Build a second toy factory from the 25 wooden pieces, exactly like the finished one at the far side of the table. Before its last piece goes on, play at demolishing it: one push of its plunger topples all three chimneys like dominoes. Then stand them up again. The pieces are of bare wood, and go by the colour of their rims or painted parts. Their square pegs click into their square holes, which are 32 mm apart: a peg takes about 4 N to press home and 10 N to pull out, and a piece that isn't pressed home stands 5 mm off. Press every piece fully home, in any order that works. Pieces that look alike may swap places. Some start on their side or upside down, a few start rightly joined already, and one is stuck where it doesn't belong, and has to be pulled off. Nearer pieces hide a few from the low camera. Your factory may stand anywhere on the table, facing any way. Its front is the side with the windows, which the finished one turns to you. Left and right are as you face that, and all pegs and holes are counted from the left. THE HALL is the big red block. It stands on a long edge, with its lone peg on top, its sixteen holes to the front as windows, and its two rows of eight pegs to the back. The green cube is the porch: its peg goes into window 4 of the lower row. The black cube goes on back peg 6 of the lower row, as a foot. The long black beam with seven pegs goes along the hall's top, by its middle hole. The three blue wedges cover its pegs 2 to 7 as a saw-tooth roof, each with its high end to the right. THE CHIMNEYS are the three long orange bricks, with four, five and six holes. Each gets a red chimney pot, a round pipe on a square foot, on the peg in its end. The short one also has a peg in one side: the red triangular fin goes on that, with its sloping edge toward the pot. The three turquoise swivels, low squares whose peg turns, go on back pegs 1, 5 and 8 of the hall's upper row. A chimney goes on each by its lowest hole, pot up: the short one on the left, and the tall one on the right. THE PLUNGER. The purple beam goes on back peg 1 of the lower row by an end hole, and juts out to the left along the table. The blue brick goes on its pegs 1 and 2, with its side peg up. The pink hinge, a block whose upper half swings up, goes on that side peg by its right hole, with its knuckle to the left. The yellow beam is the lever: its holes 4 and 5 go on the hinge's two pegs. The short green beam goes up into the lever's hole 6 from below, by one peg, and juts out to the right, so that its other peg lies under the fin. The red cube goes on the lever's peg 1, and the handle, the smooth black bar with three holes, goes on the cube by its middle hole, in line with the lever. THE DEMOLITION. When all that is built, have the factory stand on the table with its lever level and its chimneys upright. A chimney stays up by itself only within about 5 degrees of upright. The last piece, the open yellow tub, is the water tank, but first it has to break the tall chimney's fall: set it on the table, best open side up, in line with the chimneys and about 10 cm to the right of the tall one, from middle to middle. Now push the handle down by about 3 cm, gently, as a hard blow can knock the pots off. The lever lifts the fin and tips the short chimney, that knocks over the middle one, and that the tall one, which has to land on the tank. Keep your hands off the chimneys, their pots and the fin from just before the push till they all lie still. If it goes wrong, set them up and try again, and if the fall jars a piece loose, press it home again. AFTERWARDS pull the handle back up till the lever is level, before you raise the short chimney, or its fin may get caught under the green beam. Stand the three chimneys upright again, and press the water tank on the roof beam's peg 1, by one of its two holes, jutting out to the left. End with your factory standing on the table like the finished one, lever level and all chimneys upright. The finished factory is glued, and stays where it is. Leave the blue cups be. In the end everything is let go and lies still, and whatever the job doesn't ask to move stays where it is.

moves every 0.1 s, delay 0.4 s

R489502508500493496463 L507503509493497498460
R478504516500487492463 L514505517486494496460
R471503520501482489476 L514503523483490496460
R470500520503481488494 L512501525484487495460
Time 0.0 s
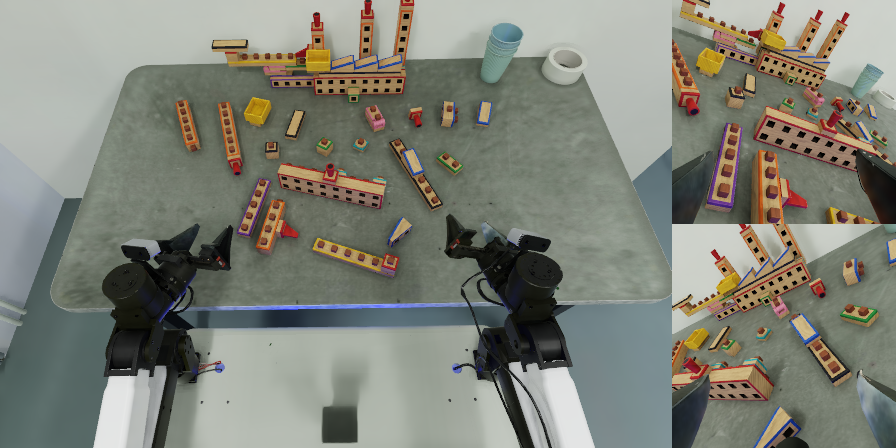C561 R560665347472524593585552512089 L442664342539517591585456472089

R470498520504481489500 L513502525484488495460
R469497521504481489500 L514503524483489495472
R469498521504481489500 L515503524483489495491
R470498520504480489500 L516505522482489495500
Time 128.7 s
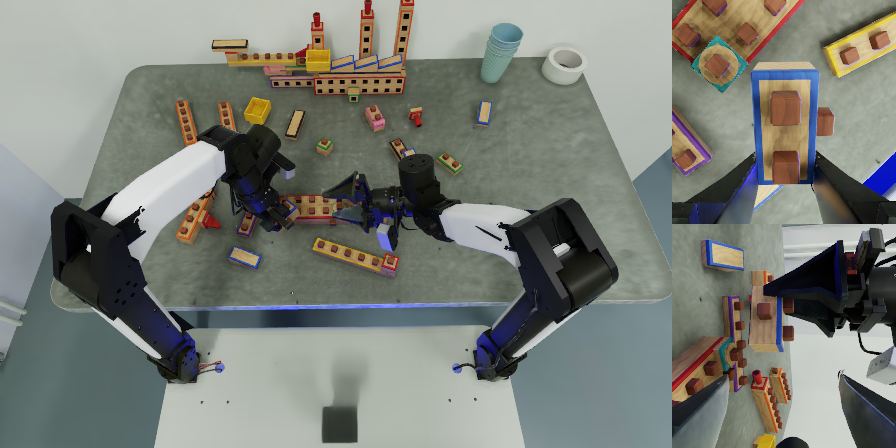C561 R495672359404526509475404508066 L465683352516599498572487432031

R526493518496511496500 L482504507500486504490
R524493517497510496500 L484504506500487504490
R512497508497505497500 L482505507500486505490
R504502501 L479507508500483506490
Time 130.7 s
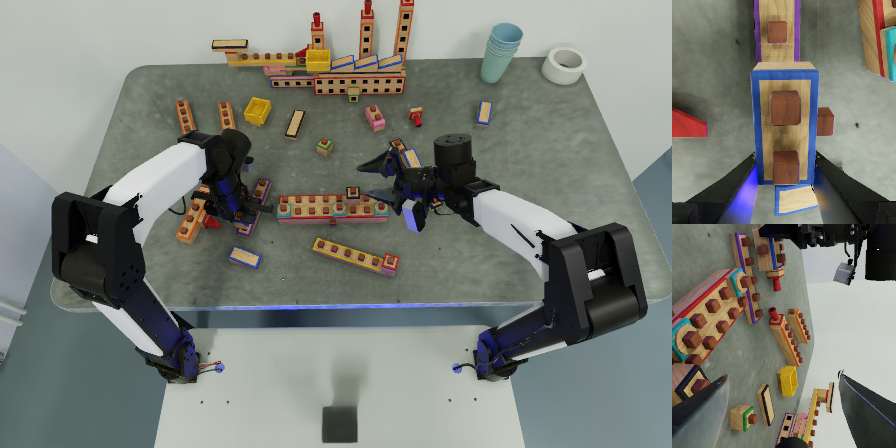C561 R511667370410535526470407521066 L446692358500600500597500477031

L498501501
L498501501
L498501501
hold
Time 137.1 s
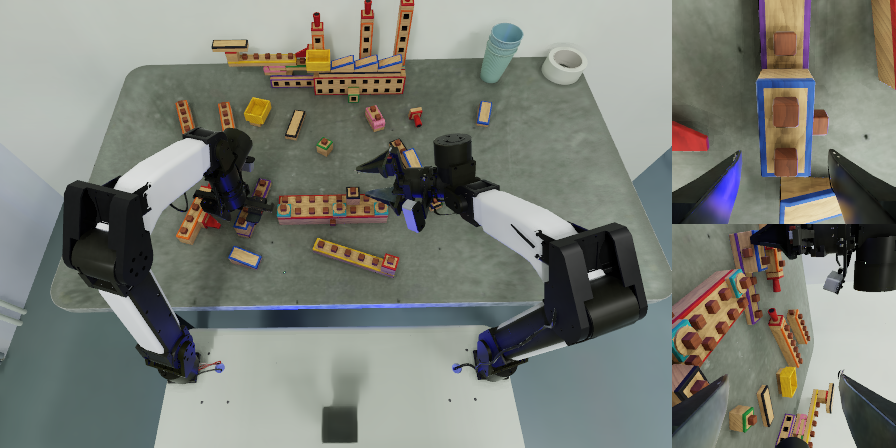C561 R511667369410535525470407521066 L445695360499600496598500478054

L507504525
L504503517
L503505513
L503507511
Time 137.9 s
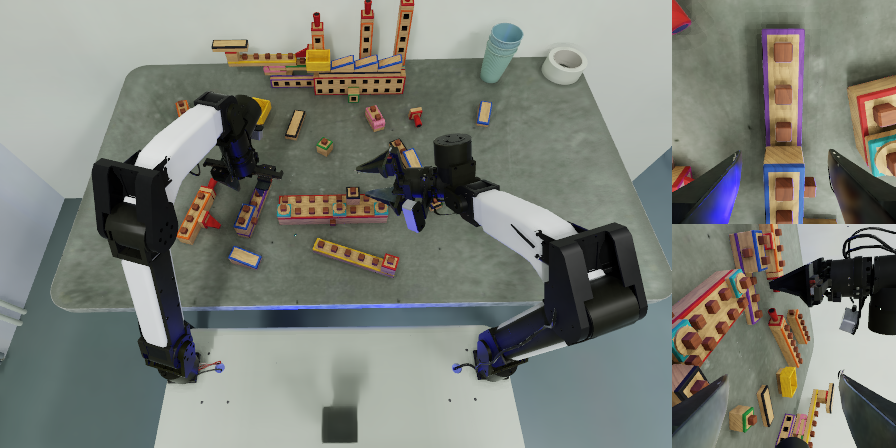C561 R511667369410535525470407521066 L449690377500600498598500478054

L502506508
L502506507
L502505506
L501504503
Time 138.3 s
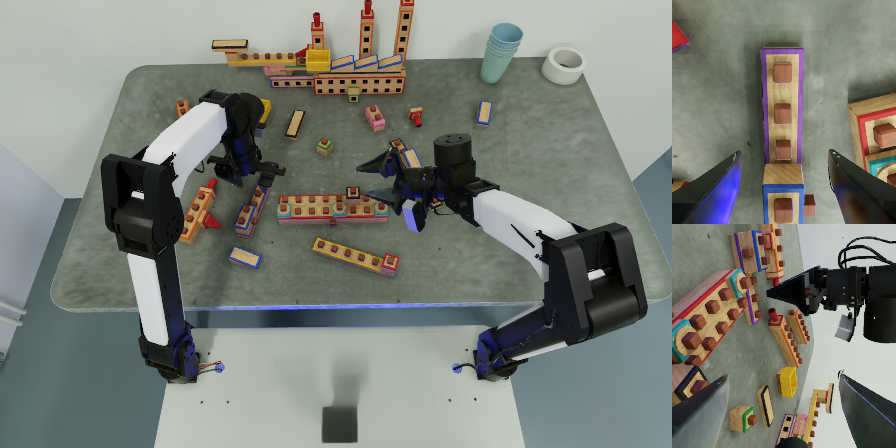C561 R511667369410535525470407521066 L450692381500600499598500478054

L500503501
L500503500
L499503499
L499503499
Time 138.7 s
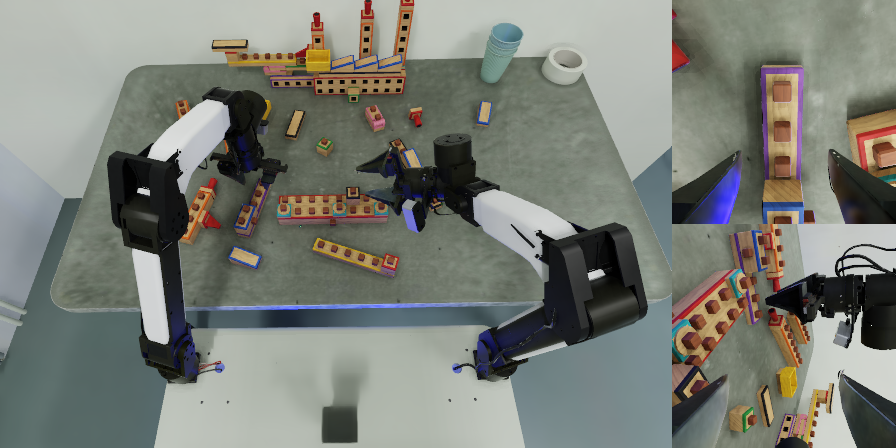C561 R511667369410535525470407521066 L451693384500600499598500478054

L500503499
L500503499
L500502499
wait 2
L500510500500501499500
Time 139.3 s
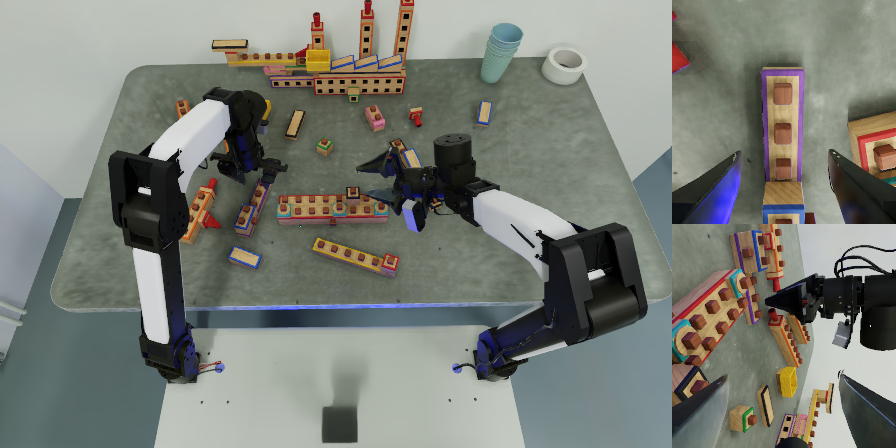C561 R511667369410535525470407521066 L451694384500600499598500478054

L500518500
L500520502
L501511504
L501508503
L501508502
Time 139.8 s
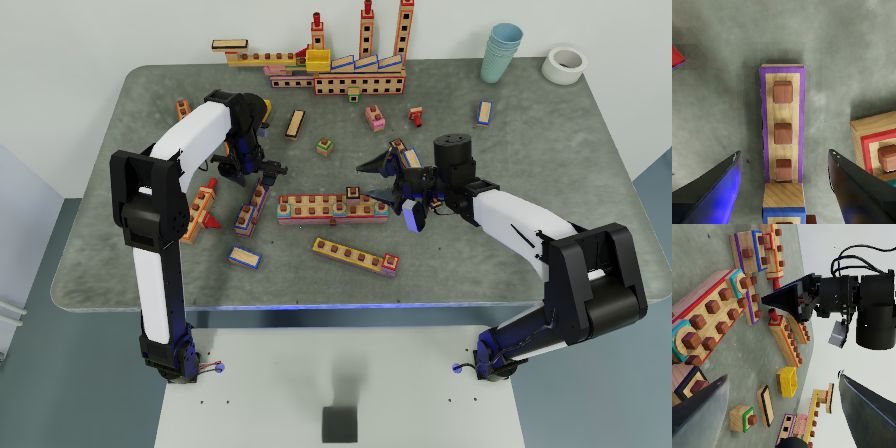C561 R511667369410535525470407521066 L451696383500600497597500477054

L501509502
L501509502
L501508502
L501508502502500499500
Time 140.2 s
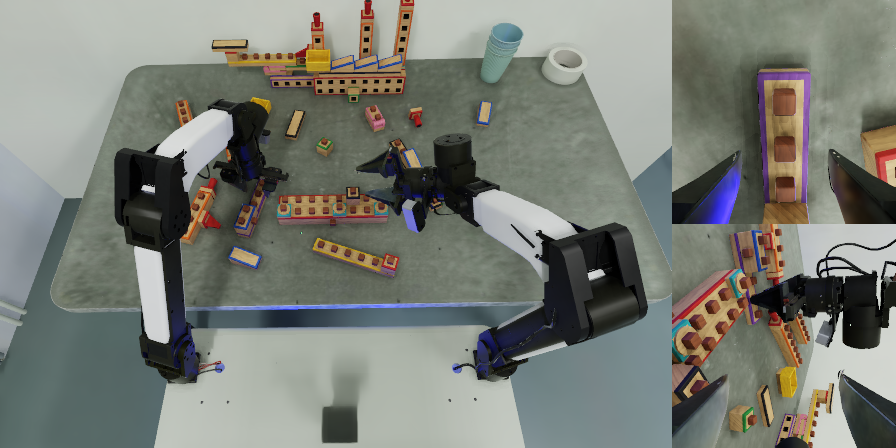C561 R511667369410535525470407521066 L451701383500600498597500477054

L501508502
L501504502
L501500503
L501499502
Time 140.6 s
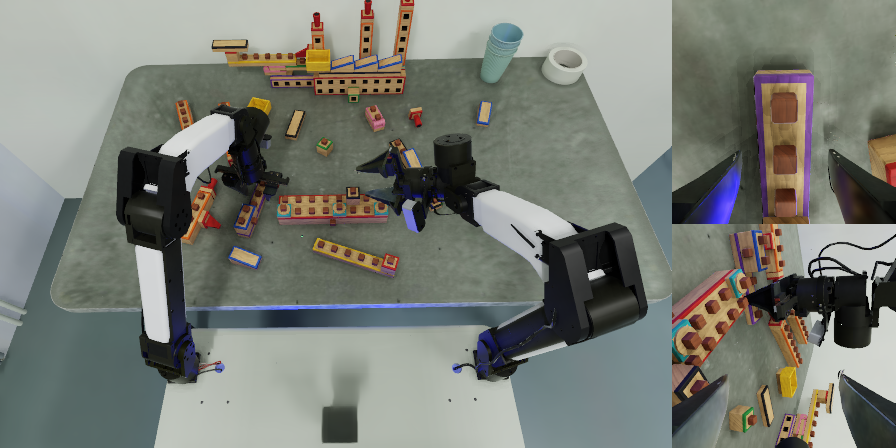C561 R511667369410535525470407521066 L450704383500600497597500477054

L501499502501500500460
L500499501500500500460
L500499501500500500460
L500499501500500500470
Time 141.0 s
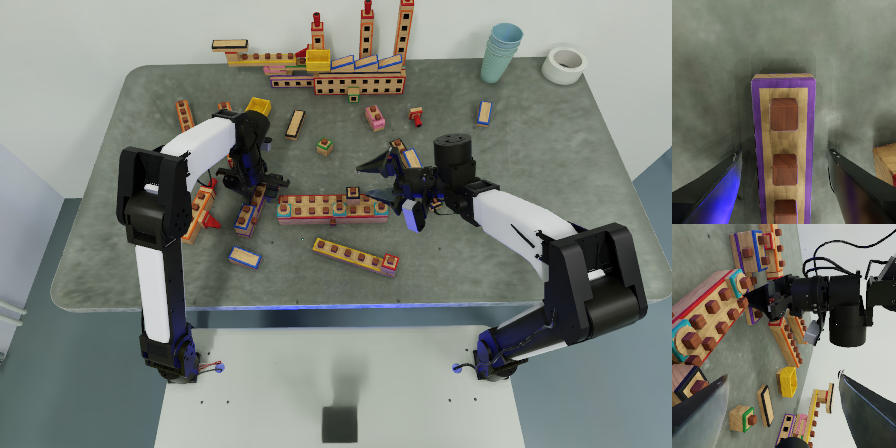C561 R511667369410535525470407521066 L451706383500600498597500477054

L500500501500500500470
L500500500500500500470
hold
hold
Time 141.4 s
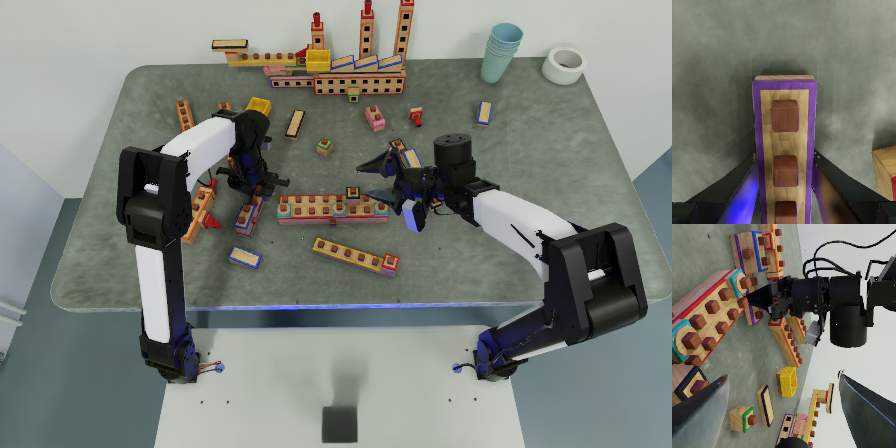C561 R511667369410535525470407521066 L451706384500600499597500477031

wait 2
L501484499500504500490
L502468498500508500490
L503468497500514500490
L503477495500519500490
L504488493499522500490
L504490494500523500490
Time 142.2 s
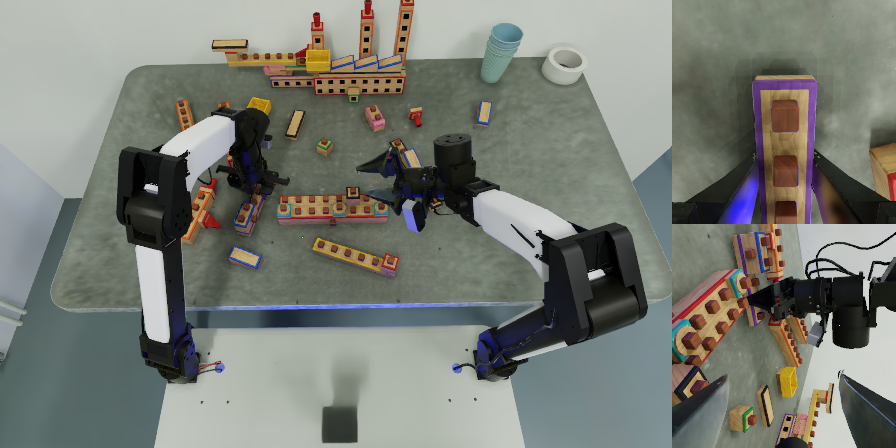C561 R511667369410535525470407521066 L451703384500600499597500475031

L505490495500523500490
L505490496500523500490
L505491495500522500490
L504490496501522500490
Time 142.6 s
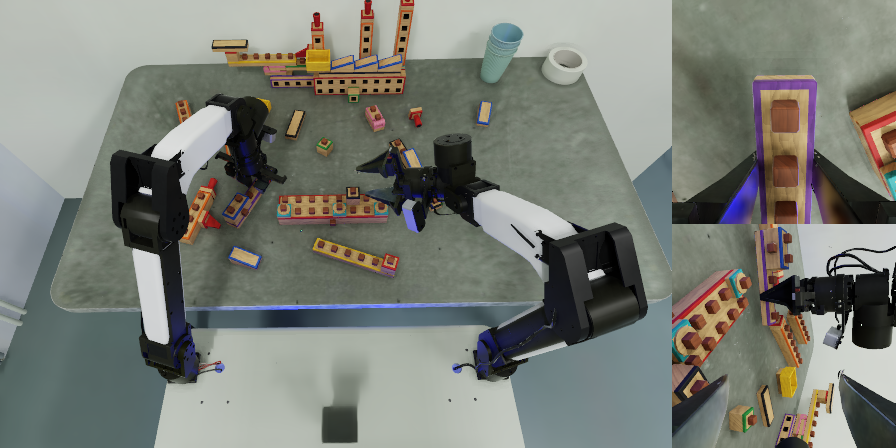C561 R511667369410535525470407521066 L451696383500600499589499454031

L504490496501523500490
L504491495500523500490
L504491495500523501490
L504490495500522500490
